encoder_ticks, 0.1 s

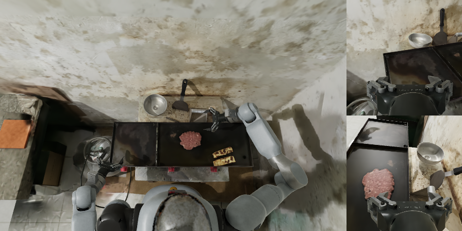R joints -17 37 -26 84 20 -8 -68, 510 -168 170, 10 68 -72, 99 2 16, 101. L joints 129 -72 -74 -135 -29 30 32, 298 341 180, 79 -23 -57, -26 -97 2, 102. Camera 74 30 1326, 38 -1 -93, 1 -100 2
1859,2464,1754,3002,2273,1959,1278,101,3516,1225,1204,508,1724,2384,2409,102

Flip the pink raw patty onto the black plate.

1816,2442,1757,3024,2308,1991,1281,101,3516,1225,1204,508,1724,2384,2409,102
